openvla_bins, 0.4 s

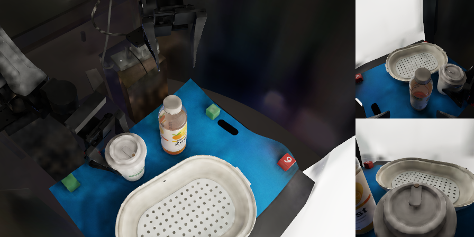R -121 100 669, 82 57 -5, -53 72 -45, 68. L -4 -122 620, 14 99 -10, -99 13 -9, 74. Camera 670, 0 -54 -84

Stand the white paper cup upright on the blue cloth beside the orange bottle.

128 127 128 128 128 128 255 128 128 128 128 128 128 254
